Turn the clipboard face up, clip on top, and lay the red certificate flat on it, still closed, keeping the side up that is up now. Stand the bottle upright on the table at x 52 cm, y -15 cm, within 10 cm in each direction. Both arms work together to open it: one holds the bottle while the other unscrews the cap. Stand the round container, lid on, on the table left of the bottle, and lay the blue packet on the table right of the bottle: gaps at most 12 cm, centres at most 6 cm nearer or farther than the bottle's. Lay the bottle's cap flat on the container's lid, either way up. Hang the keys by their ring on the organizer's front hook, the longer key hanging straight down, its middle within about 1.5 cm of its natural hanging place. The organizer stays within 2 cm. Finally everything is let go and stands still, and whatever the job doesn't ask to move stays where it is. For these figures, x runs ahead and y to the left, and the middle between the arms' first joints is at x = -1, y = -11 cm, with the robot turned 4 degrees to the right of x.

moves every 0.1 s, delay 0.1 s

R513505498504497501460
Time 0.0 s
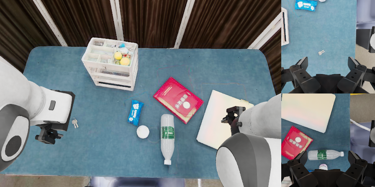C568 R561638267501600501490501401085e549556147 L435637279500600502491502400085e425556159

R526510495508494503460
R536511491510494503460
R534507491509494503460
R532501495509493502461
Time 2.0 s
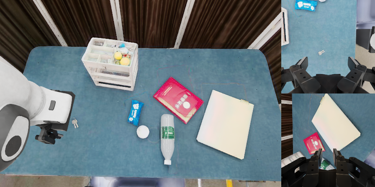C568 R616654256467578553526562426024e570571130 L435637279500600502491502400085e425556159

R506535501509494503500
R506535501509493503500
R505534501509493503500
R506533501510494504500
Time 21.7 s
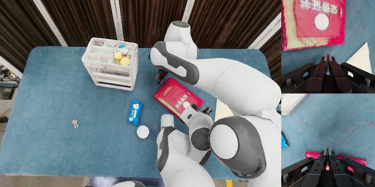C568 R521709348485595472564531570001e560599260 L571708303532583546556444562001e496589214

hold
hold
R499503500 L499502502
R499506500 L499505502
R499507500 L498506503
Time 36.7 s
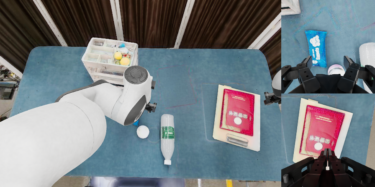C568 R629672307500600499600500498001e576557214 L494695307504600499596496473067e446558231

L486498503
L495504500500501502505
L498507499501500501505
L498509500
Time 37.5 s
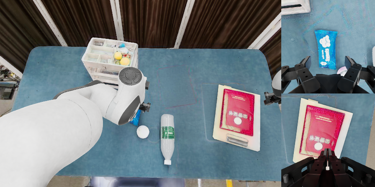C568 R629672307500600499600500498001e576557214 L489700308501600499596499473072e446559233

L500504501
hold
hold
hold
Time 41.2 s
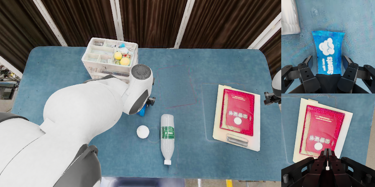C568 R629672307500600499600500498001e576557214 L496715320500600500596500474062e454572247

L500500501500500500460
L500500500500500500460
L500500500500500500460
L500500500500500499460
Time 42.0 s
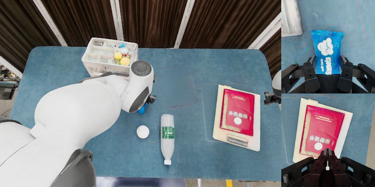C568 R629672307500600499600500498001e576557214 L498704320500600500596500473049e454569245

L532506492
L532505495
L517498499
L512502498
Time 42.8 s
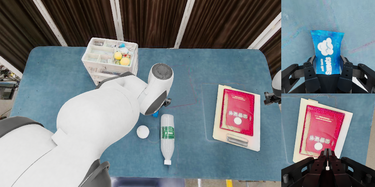C568 R629672307500600499600500498001e576557214 L514708316500600499596500473049e460572244

L498511501
L501510500
L502506500
L501505501
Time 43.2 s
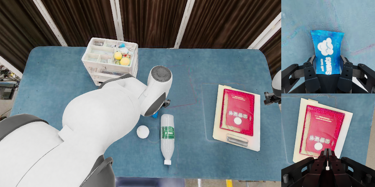C568 R629672307500600499600500498001e576557214 L513712316500600499596500473049e460574246

L501507501
L501507501
L501504501
hold
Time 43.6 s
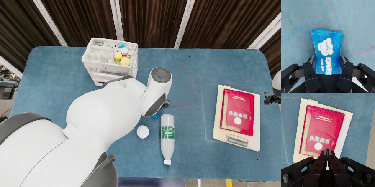C568 R629672307500600499600500498001e576557214 L513715317500600499596499473049e461575246

hold
hold
hold
L500499500501500501520
L500498500500500501520
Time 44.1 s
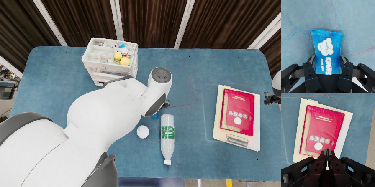C568 R629672307500600499600500498001e576557214 L513715317500600500596500473049e461575246

L500496499500500500520
L499494500500500500512
L498475497
L498457495499501500500
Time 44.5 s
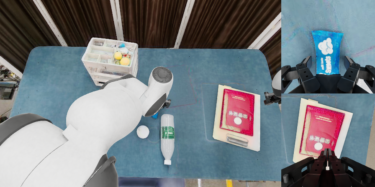C568 R629672307500600499600500498001e576557214 L514712317500600501596500473069e461573245

L493460482499507500500
L488478472499511500500
L485498465500512499504
L486496468500513499500
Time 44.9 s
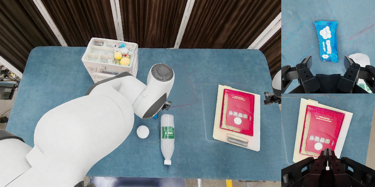C568 R629672307500600499600500498001e576557214 L511700309499600500593500463069e455564236

L486490468500514500505
L485491467500513500500
L485493466500513499500
L486493468500513499500
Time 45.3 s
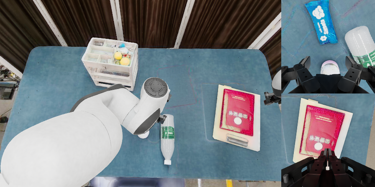C568 R629672307500600499600500498001e576557214 L505697296499600500584500445075e450558228

L491495481500508500500
L494496484500506500505
L494498484500507500505
L492497480500507499500
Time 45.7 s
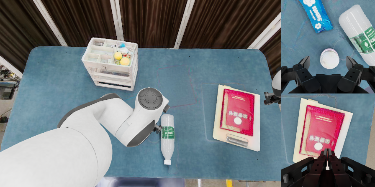C568 R629672307500600499600500498001e576557214 L502695288499600500576500435078e446554222

L494496487500505499500
L496503494500503500500
L499509498500502500500
L499511498500502500500
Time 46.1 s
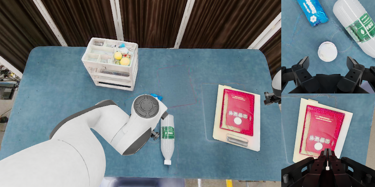C568 R629672307500600499600500498001e576557214 L499695283500600500571500430080e445552219

L499509498
L499507499500502500500
L499507499
L499508499500502500500
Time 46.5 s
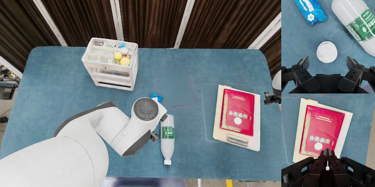C568 R629672307500600499600500498001e576557214 L499698282500600500570500428080e446553221

L499505499
hold
hold
hold
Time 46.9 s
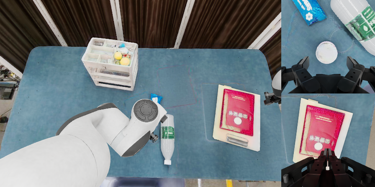C568 R629672307500600499600500498001e576557214 L499699282500600500569500428080e447555223

L499514502
L499528504
L500535504
L502529503
L502516501500500500492
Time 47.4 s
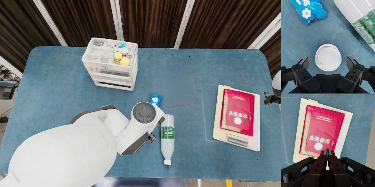C568 R629672307500600499600500498001e576557214 L498710283500600500569500428080e450558229

L501511500500500500492
L500507501500500500460
L500504501500500500460
L501501501500500500460
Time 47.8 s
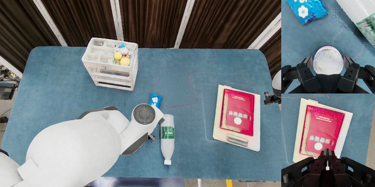C568 R629672307500600499600500498001e576557214 L499714283500600500569500428057e453561232

L501500501500500500460
L501500500500500500460
L501501500500500500460
L498482501
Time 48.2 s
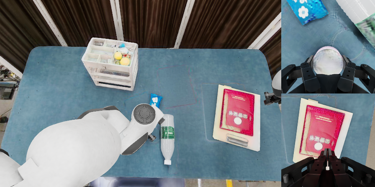C568 R629672307500600499600500498001e576557214 L499714283500600500569500427056e451559231

L496463503
L484465509
L474485513
L469506518
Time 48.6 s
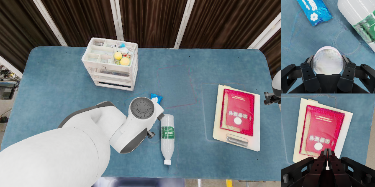C568 R629672307500600499600500498001e576557214 L495703286500600500569500428056e447555225

L471505520
L474498519
L473498518
L472500518
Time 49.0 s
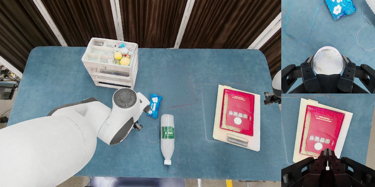C568 R629672307500600499600500498001e576557214 L483704294500600500569500428056e444556228

L472500519
L472500519
L472500519
L472500519
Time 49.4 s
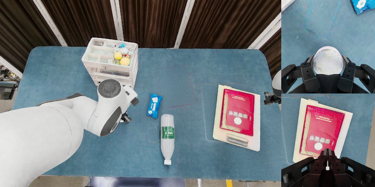C568 R629672307500600499600500498001e576557214 L471704302500600500569500428056e440556231

L473501518
L485500511
L488502509
L488504509
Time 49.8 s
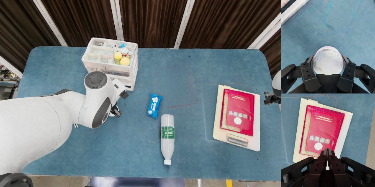C568 R629672307500600499600500498001e576557214 L461704308500600500569500428056e438557234

L485505510
L491509506
L501511501
L503512500
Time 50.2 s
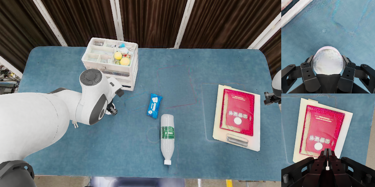C568 R629672307500600499600500498001e576557214 L457708310500600500569500427056e437559237

L500510502
L499506502
L499507501
L500505501
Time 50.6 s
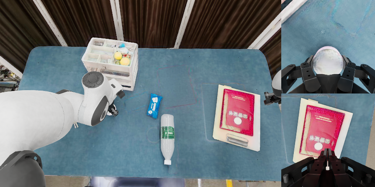C568 R629672307500600499600500498001e576557214 L457711311500600500569500428056e438561240

L500505501
L500505501
L500505500
L500503501
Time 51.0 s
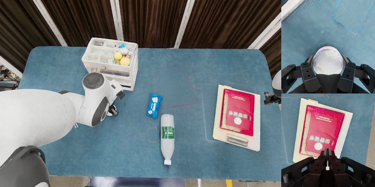C568 R629672307500600499600500498001e576557214 L457713311500600500569500428056e438562241

hold
hold
hold
hold
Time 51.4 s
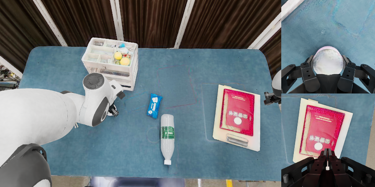C568 R629672307500600499600500498001e576557214 L457713311500600500569500428056e438562242

L500499499500500500519
L500498500500500500519
L500496500500500500520
L500494499500500500513
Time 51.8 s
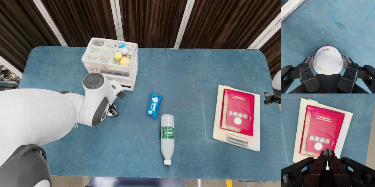C568 R629672307500600499600500498001e576557214 L457713311500600500569500428069e438562241

L499476499500499500500
L497458498500498500500
L488463495500491500495
L480483490499484500495
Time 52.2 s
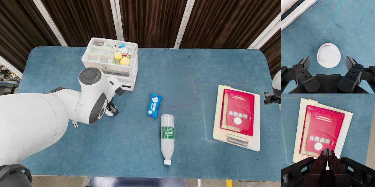C568 R629672307500600499600500498001e576557214 L455699311500600500573500432075e436557233

L475504489500482500492
L477502492501481500500
L477497492501481500493
L476498490500481500500
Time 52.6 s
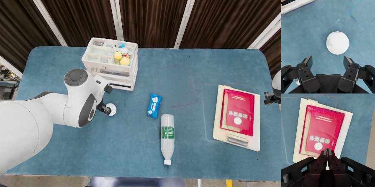C568 R629672307500600499600500498001e576557214 L445700307500600500589500455065e433554228

L475499490500481500492
L476499491500481500495
L476498491500481500492
L476498491501481500495
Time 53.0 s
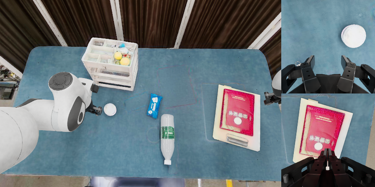C568 R629672307500600499600500498001e576557214 L436699303500600499598500479057e431553225

L477499491501481500491
L477499490501481500495
L476499491500481500492
L475498491500481501495
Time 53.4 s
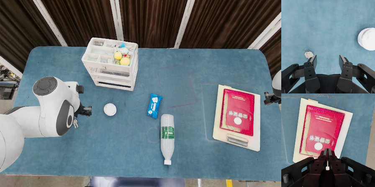C568 R629672307500600499600500498001e576557214 L424699299501600500599500511045e428551222

L476499491500481501493
L477500491500482500500
L482507493500484500493
L487513496501487500500
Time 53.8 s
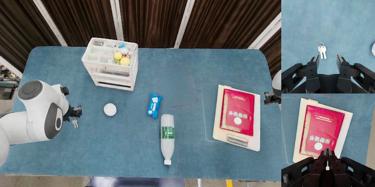C568 R629672307500600499600500498001e576557214 L416699296500600499594500534038e426551220

L495513498501493501500
L499512500501496500500
L501510501500497500500
L501511501
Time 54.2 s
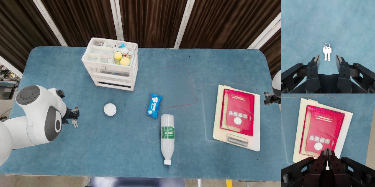C568 R629672307500600499600500498001e576557214 L413704295500600500590500544035e426552224

L500511502500498501500
L500508502
L500508501500498500500
L501508501
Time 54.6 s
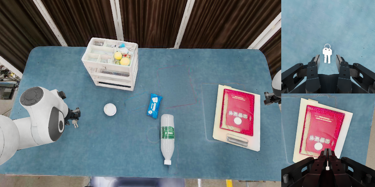C568 R629672307500600499600500498001e576557214 L413707295500600499588500547035e426554228

L500508502501498500500
L500505502
L500502501
hold
